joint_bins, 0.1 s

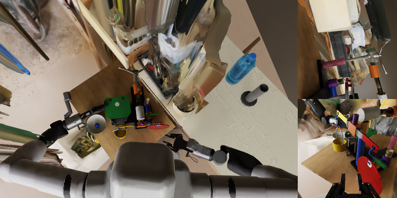R joints -8 82 -59 -119 31 -33 8, 203 -87 70, 33 91 -26, 94 -34 0, 24. L joints -25 67 78 -77 -121 18 -66, 369 218 60, 48 -87 5, -15 -3 99, 3. Camera 46 10 1223, 30 -1 -95, 3 -100 1

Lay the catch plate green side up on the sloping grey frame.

128 128 128 128 128 128 128 88 128 127 128 129 128 128 128 0
